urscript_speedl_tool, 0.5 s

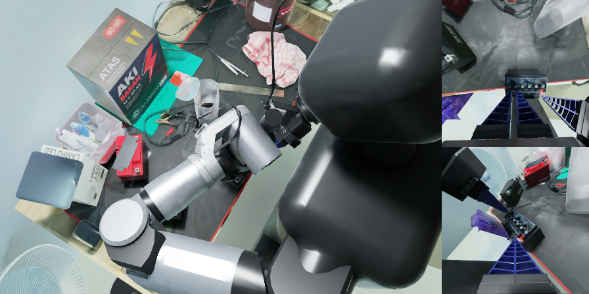R 113 915 258, -73 46 -51, -26 50 82, 0. L 35 891 213, -10 99 8, 60 0 80, 12. Camera 1010, 1 96 28, 100 -1 0

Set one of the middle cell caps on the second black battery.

speedl(in_tool([0.000, 0.000, 0.000, 0.00, 0.00, 0.00]), a=5) # right
rq_move(255) # right
speedl(in_tool([-0.008, 0.003, 0.015, 0.00, 0.00, 0.00]), a=5) # left
rq_move(228) # left
